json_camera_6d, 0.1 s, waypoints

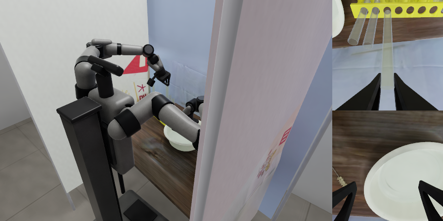R 112 121 1138, 2 83 55, -74 -36 56, 89. L 5 -170 1348, 35 61 71, -57 -46 68, 18. Camera 909, 0 -83 -56
{"right": {"position": [0.112, 0.121, 1.138], "rotation": [-0.670, 0.420, -0.612, -0.742, -0.361, 0.565], "gripper": 0.089}, "left": {"position": [0.005, -0.170, 1.348], "rotation": [-0.745, 0.641, -0.185, -0.568, -0.463, 0.681], "gripper": 0.018}}

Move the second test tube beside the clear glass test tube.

{"right": {"position": [0.112, 0.121, 1.137], "rotation": [-0.669, 0.420, -0.613, -0.743, -0.358, 0.565], "gripper": 0.089}, "left": {"position": [0.005, -0.165, 1.350], "rotation": [-0.740, 0.645, -0.193, -0.580, -0.465, 0.669], "gripper": 0.013}}
